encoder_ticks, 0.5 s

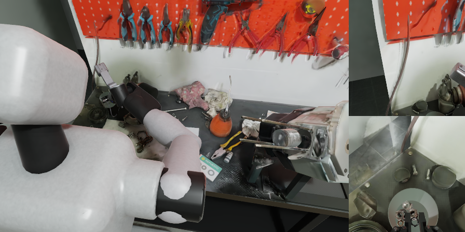R joints 53 -1 -64 -63 54 41 -14, 565 194 52, 55 53 -64, 69 -72 0, 11. L joints 8 14 -31 -127 -7 47 -43, 463 324 213, 93 -25 -27, -26 -96 -2, 70. Camera -177 -246 769, 68 12 -72, 17 -99 0
2647,2040,1318,1326,2662,2516,1883,11,2135,2212,1697,604,1972,2584,1559,70

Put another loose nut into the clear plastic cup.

2659,2040,1290,1340,2682,2496,1885,26,2135,2212,1697,604,1972,2584,1559,70
